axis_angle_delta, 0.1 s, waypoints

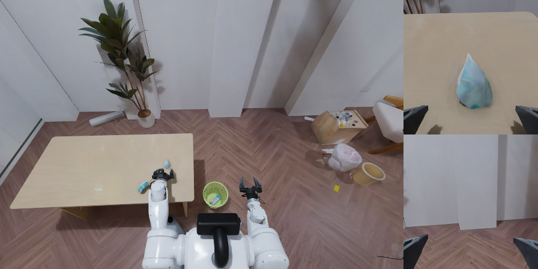R 445 -288 76, 99 2 -12, 1 -100 -6, 85. L 520 309 48, 85 1 -53, 2 -100 0, 84. Camera -62 64 1214, 62 -1 -78, 0 -100 2

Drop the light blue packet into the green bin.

right position: 0.0 0.0 0.0
left position: 2.6 0.0 -1.6; rotation: 0.42 -0.01 0.91 1.0; gripper: 8.5
